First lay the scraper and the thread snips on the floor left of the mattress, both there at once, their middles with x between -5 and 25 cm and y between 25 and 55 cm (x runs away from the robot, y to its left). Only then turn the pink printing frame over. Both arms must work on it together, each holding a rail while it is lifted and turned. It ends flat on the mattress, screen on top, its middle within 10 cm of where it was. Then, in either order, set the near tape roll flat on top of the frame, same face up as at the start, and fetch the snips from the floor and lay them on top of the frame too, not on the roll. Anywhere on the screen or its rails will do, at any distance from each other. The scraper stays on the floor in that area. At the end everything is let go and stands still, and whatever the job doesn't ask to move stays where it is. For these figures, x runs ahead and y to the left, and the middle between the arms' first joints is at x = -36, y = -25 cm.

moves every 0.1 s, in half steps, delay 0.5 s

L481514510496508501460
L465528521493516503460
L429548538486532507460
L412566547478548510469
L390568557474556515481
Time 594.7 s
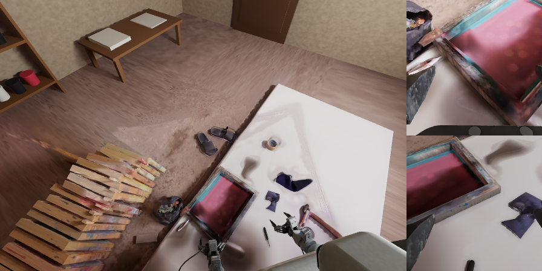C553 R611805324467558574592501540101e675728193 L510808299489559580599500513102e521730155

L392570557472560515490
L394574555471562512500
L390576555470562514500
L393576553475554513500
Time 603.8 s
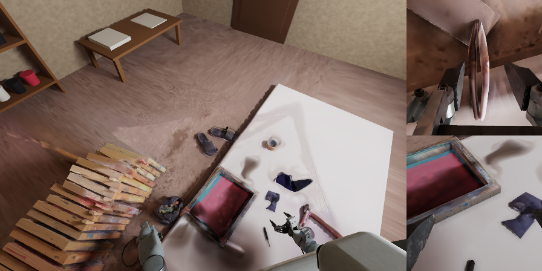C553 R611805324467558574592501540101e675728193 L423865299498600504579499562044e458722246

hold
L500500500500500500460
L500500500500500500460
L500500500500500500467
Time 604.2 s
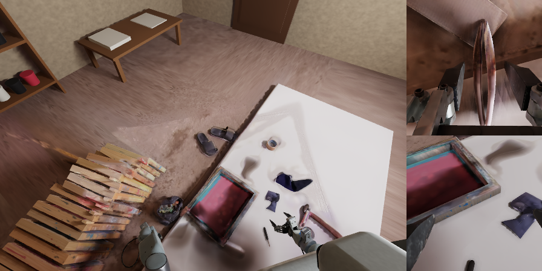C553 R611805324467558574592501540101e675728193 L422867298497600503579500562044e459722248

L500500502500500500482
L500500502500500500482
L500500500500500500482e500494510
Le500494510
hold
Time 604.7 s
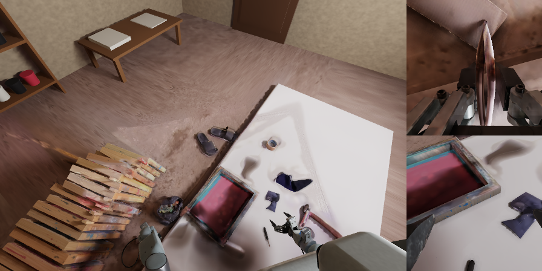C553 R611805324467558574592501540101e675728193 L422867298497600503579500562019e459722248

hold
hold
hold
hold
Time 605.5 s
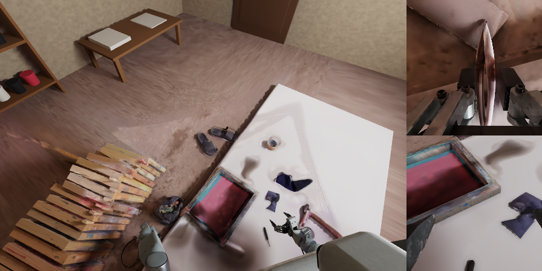C553 R611805324467558574592501540101e675728193 L422867298497600503579500562019e458722249

L449438479514476519490
L429450469526456532490
L435498450527448536490
L440540455529446537490
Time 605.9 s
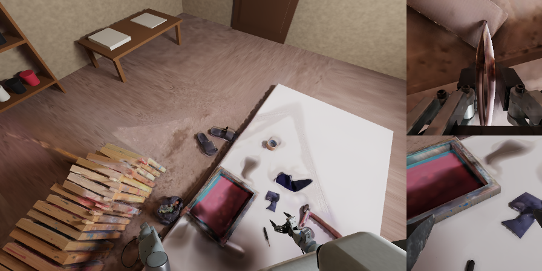C553 R611805324467558574592501540101e675728193 L422866298497600503579500562019e457720247

L462574459524454532490
L463584464519460528490
L475570474509478516490
L480550479501492506490
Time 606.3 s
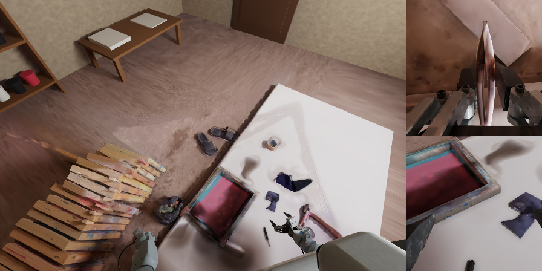C553 R611805324467558574592501540101e675728193 L410856295481598511566504575019e450711236

L473530484
L484526488
L489514492
L489504492
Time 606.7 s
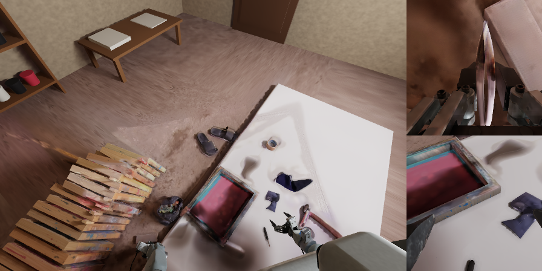C553 R611805324467558574592501540101e675728193 L402869289453586519536499593019e457724235

L493500492
L497502495
L497500495
L499500496
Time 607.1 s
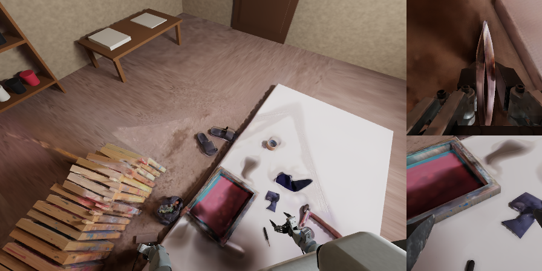C553 R611805324467558574592501540101e675728193 L400876288452586518534499594019e463732238

L499500496
hold
hold
R497506504494502499460 L500500498500500500518
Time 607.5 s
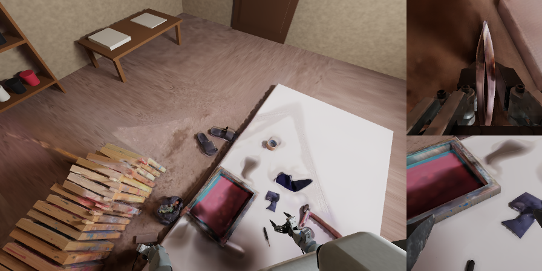C553 R611805324467558574592501540101e675728193 L399876287451585518534500594019e464733239

R494510509488504499460 L500500498500500500518
R486510519479506502464 L506474501500502500516
R483512523473508501483e490554547 L514450503500502500506
R479512532469512500493e480572565 L547422512500508498500
R475516532464514498500 L588412520501514496500
R472514537461516500500 L627422527503520495500
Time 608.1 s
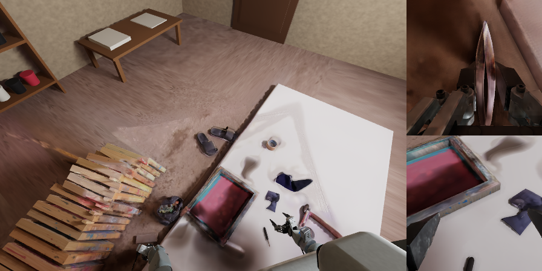C553 R611806324468561572592502539083e674730194 L398876287451585517533500594025e463732238

R477526530454512494500e619520758 L643438528504522493500
R480534528448516493500e563524744 L652454524502524492500e485468462
R485536532445520490500e513528719 L646456523501524494500e492480468
R486536538447524491500e468538683 L651464520501524494500
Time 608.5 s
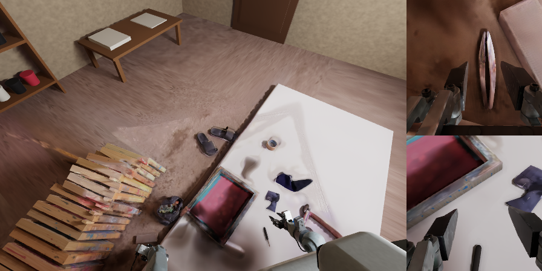C553 R608811327473576559595510530056e674740206 L402864285450585517535502594036e455722232

R483532543450526494500e438540650 L649468519501526494500
R479528551460528496500e426534619 L650476515501526494500
R478530546464530495500 L644476516503526495500
R477536542469534493500 L648482517501528494500e511526498
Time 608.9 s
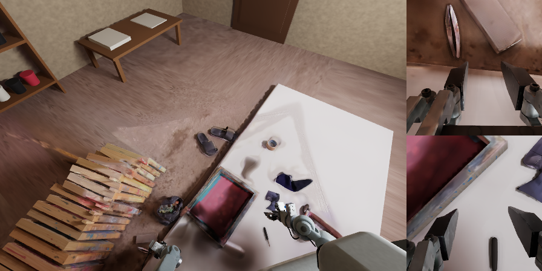C553 R603815331477589540597518516056e686746239 L427852289455586525549500587036e450711224

R472540543473538494500e445498595 L648484517501528494500e514534501
R471546543479542492500e456488591 L650486515501528494500
R479548553488542487500 L648488515501530494500
R468550544497540487500 L649490513501530494500
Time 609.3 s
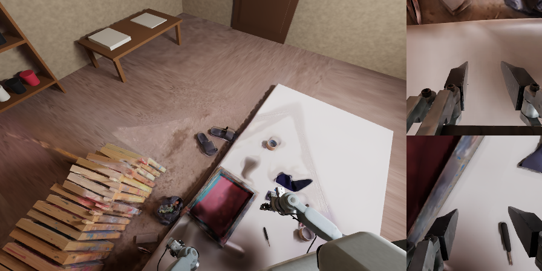C553 R600822337486598511598515491056e676753266 L455846292462587533563499577036e449710223

R471552543503540484500e438500542 L646490516501528496500
R470546537507532487500e457494540 L646492516501528496500e535558518
R478540534509524488500 L645492518501530494500e540562513
R483532521506514491500 L643496512501528494500
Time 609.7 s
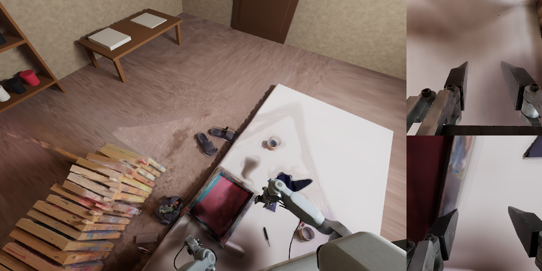C553 R594830346491600498592507462056e664754282 L483843295472587540578497563036e452716224

R487526512503506496500 L642496516501528496500
R496514507e507486526 L645500512501528496500
R500504502e517480528 L639498517501526496500e561560529
R507498506 L636502516500526498500e566560524
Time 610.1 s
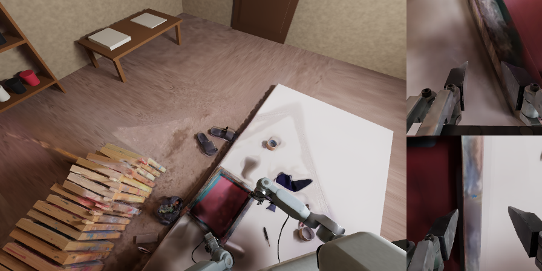C553 R589838354499600501580501441056e653755289 L508841298481588544588495547036e457725229

L636504516501524496500
L636506514501524496500
Re512484521 L634506516500522498500
Re515482526 L633506518502522498500e591550525
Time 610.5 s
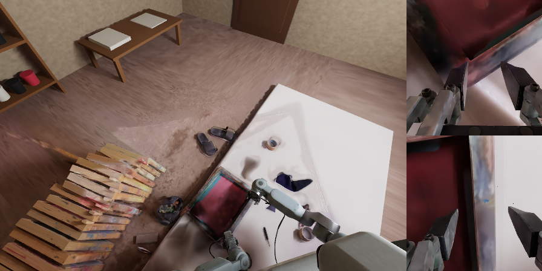C553 R586843357502600503576501435056e649754292 L541841301495588547596492526036e468738236

R503500505 L633508518502520498500e596548518
L626514512500516500500
L623512516500516500500
Re513482523 L587514512500510500500
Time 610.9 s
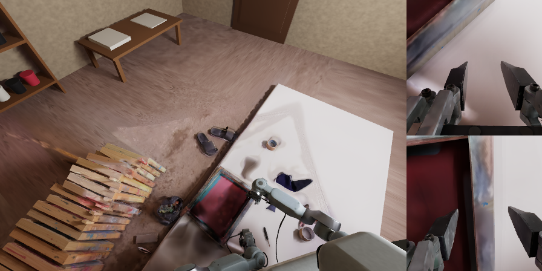C553 R586843357503600503576500435056e650753294 L569841303505588547599489509036e483749242

Re515480526 L559514512502506500500e555516501
R507500504 L523512507e528510492
L506506499
L495502503
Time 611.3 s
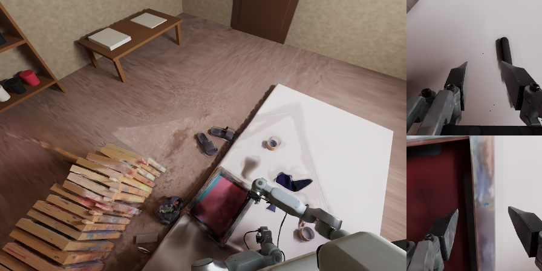C553 R586843357503600504576500436056e652751297 L597842306513588546599488495036e501758247

L497502504
L497502504
hold
hold
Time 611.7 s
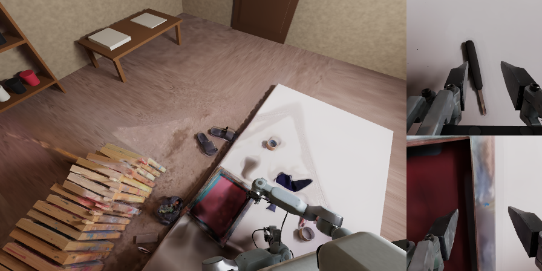C553 R586843357503600504576500435056e653749299 L608844307515587546599488491036e511760249

hold
L500524500500500500494
L502550498500502500494
L499564494
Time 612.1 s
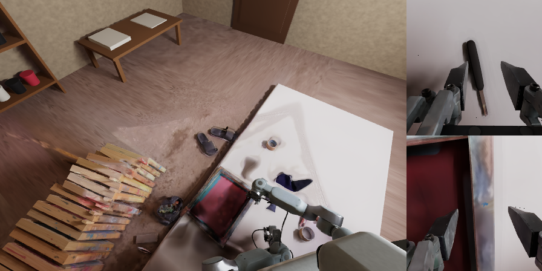C553 R587843357503600504576500435056e654749299 L608844307515587546599488491036e511760249

L499564494
L499550496
L499538496
L501518496e509506488
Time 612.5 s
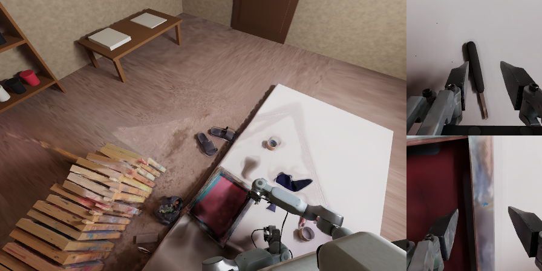C553 R586843357503600504576500435056e654749300 L608847308516587547599487491033e511760249

L503506496e504504489
L501504494
L501504494
L501504494
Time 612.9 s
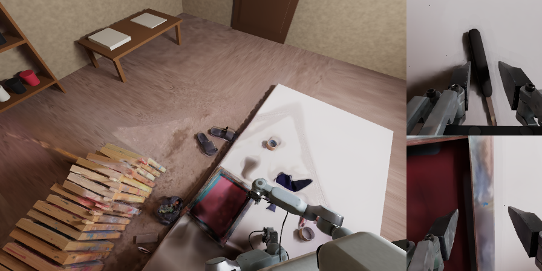C553 R586843357503600504576500435056e654749300 L608858308516587546599488490031e514761248

L499504494
L499504494
L499504496
L499504496
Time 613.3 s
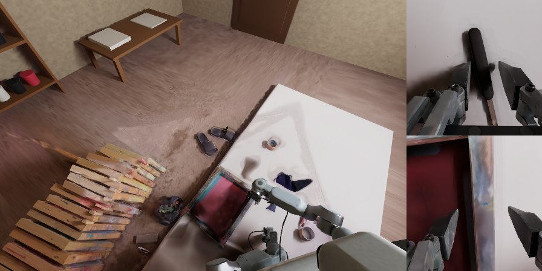C553 R586843357503600504576500435056e654749300 L608859308516587547599488490031e515762247

L499504496
L499504496
L499504496
L499504496
L499506496498502500470
L499506496498502500470
L496504497500500502480
L496504497500500502487
L496504497500500502487
L498502498500500500487
hold
L498502498
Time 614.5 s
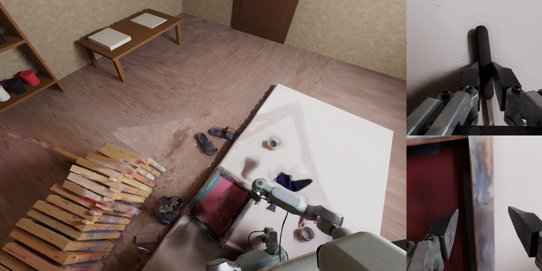C553 R586843357503600504576500435056e654749300 L608859308516587546599487489014e515762247

L498502498
L498502498
L498502498
L498502498
L498502498
L498502498
L498502498
L498502498
L498502498
L492476498
L486450497
L451430498500494498490
L418422499502488498490
L383440494502484500490e405478445
L386450490503484496490e408474434
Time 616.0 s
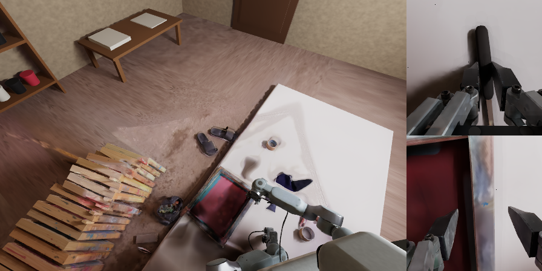C553 R586843357503600504576500435056e654749300 L608859308516587546599488490014e515762247

L377464484500482498490
L374466488502480498490
L373468490502480498490
L372472487500480500490e428452434
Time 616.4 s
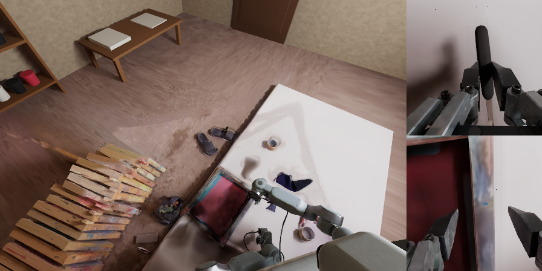C553 R586843357503600504576500435056e654749300 L595851305511588545599490494014e504760244

L371474489502478500490e439452432
L371476489502476500490
L368480487502474500490
L369480491502474500490
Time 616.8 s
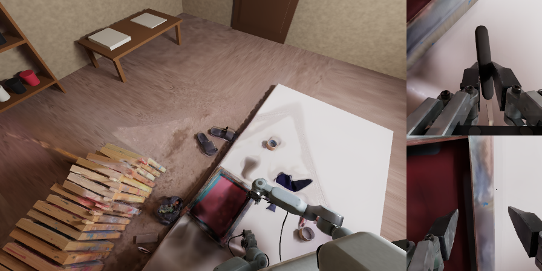C553 R586843357503600504576500435056e654749300 L565844301504588547599491508014e483751231

L369482489502476502490
L369482491502476502490e461438453
L368484488502474502490e467440454
L363486490502472502490
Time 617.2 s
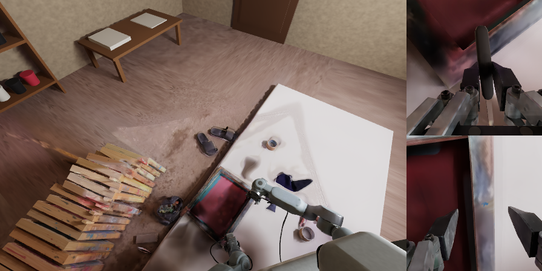C553 R586843357503600504576500435056e654749300 L541841298497589546597492522014e471742220

L363486490502474502490
L361488491501474504490
L359492489501474504490
L361492489501474504490
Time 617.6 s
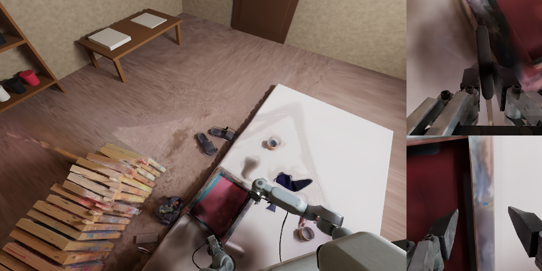C553 R586843357503600504576500435056e654749300 L510839294486589544591494541014e460727211

L357494488501474504490e488458481
L359496491501476504490e492466482
L356498486501476504490
L356500486501476504490
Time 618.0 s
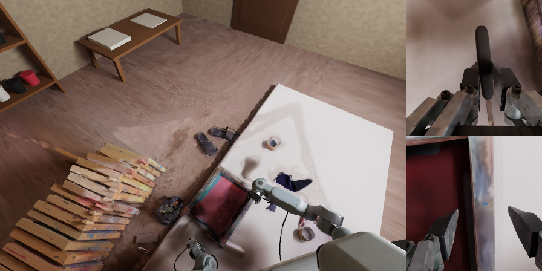C553 R586843357503600504576500435056e654749300 L482837290477589540581495558014e453714206

L356504486501476504490
L355506488501476504490
L353510488501476506490
L353514491501478506490
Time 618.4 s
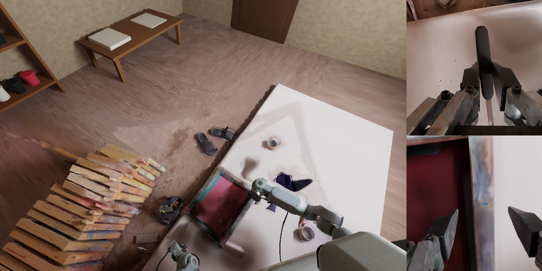C553 R586843357503600504576500435056e654749300 L455837286468588535570497572014e451706204

L359528489501478504490e518552502
L359538489502478502490e525568507
L376566486502478502490
L388584489501480504490
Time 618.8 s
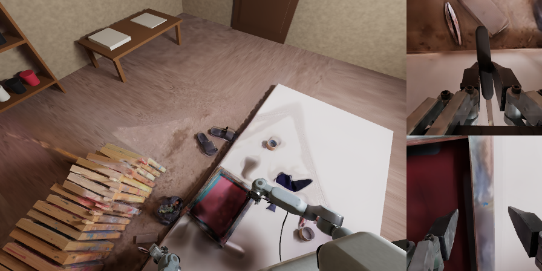C553 R586843357503600504576500435056e654749300 L427839282462588528557498582014e450704204

L429600495499482504490
L454600494499484504490
L482578500500490502490
L487554495500494502490
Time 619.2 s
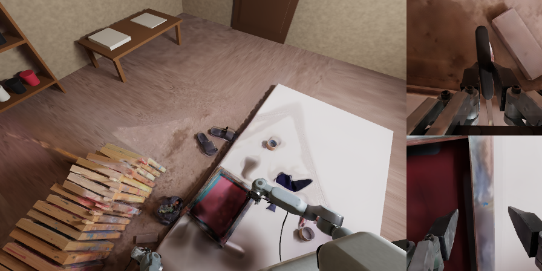C553 R586843357503600504576500435056e654749300 L400847279457587523545499589014e454714206

L488534499
L498532502
L499524506
L499520506
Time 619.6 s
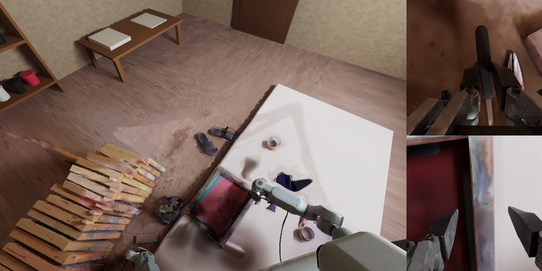C553 R586843357503600504576500435056e654749300 L389866278453587518536500593014e463733218

L499510506
L501502506
L505500507
L504500509
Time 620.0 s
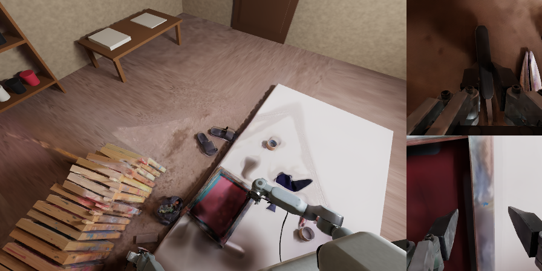C553 R586843357503600504576500435056e654749300 L387874277453586517534500594014e468739227

L504500509
L504500509
L505500507
L503500507
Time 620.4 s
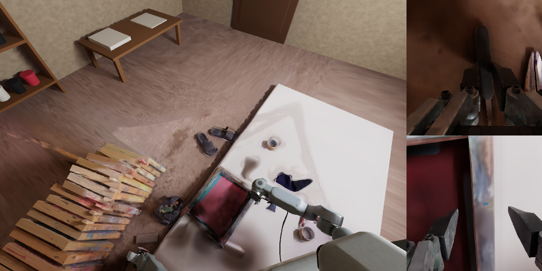C553 R586843357503600504576500435056e654749300 L386876277452586517533500594014e470741231

hold
hold
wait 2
L500500500500500500537
L500500500500500500537
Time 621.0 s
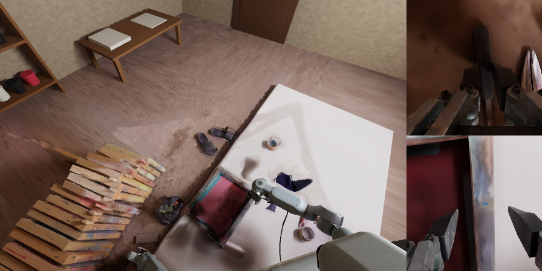C553 R586843357503600504576500435056e654749300 L387876278452586517534500594014e470741231

L504472503500500500532
L507444506500502500513
L527408528496518497500
L557394551493534494500
L582394575493546494500
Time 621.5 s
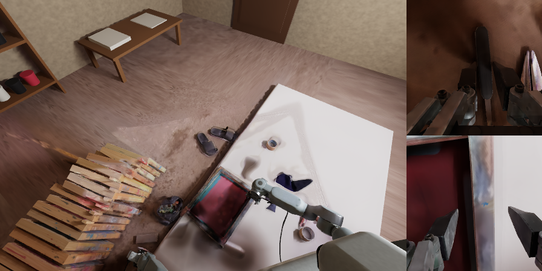C553 R586843357503600504576500435056e654749300 L387876278452586517534500594028e469740229

L600406580491550494500
L611422587489556494500
L608428588487558495500e481460494
L611438595487560493500e488476508
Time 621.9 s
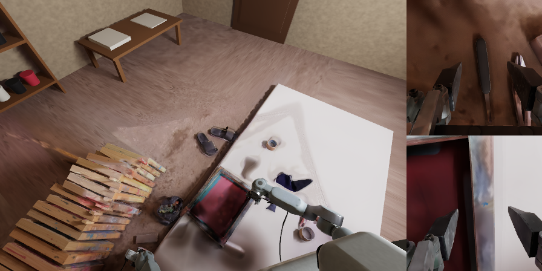C553 R586843357503600504576500435056e654749300 L388862279453587517540503592050e461731218

L610442601489560494500
L606450598487562495500
L610456599487562495500
L614464602487562493500
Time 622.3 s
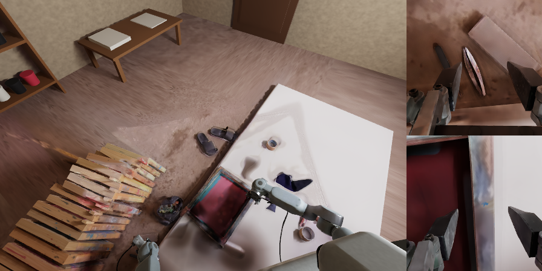C553 R586843357503600504576500435056e654749300 L405844294464590525570509571050e453715212

L612468601487562493500
L604476598486564497500
L601482595484564501500e501434651
L602488599485562501500e522452656
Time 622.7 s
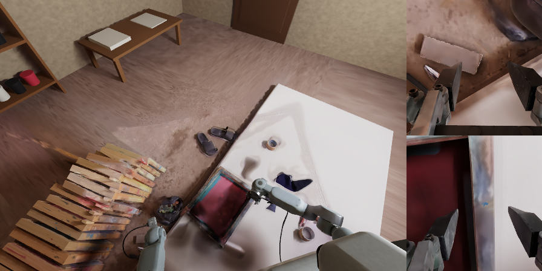C553 R586843357503600504576500435056e654749300 L426834312479594527594512533050e451712218

L594492599487558501500
L587510590488550499500
L593520593488546499500
L580542584490536500500
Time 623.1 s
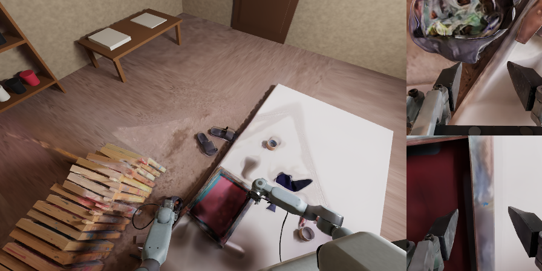C553 R586843357503600504576500435056e654749300 L450829332496597524599507489050e450706239

L569560578492528500500
L532566542495514503500
L505562515
L484538497
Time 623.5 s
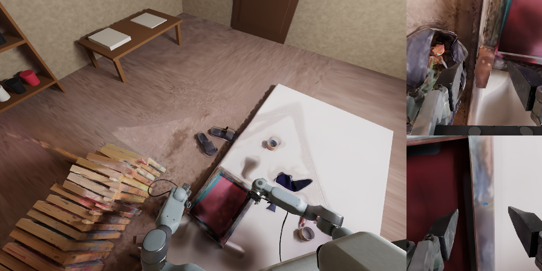C553 R586843357503600504576500435056e654749300 L470829349505599516588503453050e456702264

L493516494
L496504497
Le503494505
Le503494505
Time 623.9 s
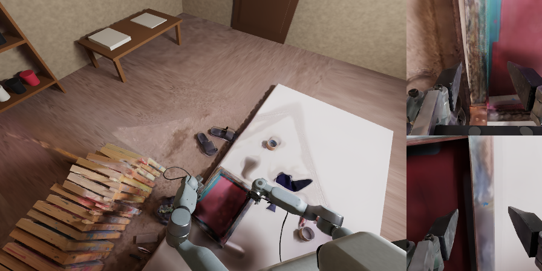C553 R586843357503600504576500435056e654749300 L487840365508599510576500435050e476709286

hold
hold
hold
hold
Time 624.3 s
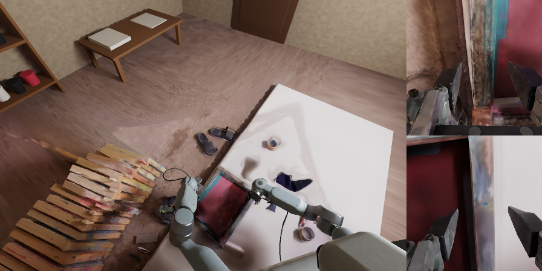C553 R586843357503600504576500435056e654749300 L486843365508599509577500436050e478712287

hold
hold
hold
hold
